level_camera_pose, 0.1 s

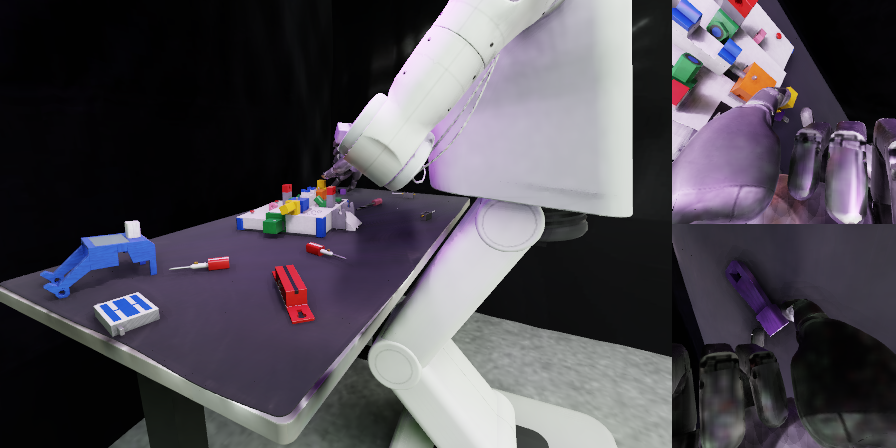R 26 222 1354, -10 81 57, 99 0 16, 34, tips -40 -73 200, -37 -115 199, -18 -75 99, 1 -78 90, 19 -87 80. L -27 120 991, -87 38 31, 31 -6 95, 24, tips -43 80 196, -41 111 196, -17 75 101, 3 76 93, 21 82 84. Camera 243, 0 26 97, 100 0 0
R507556588490581557599500516034t500500500i500500500m500500500r500500500l500500500 L493530498413538531531494595024t500500500i500500500m500500500r500500500l500500500

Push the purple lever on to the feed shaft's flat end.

R507556588490582557599500516036 L493530498413538531531494595026t500501500i500499500
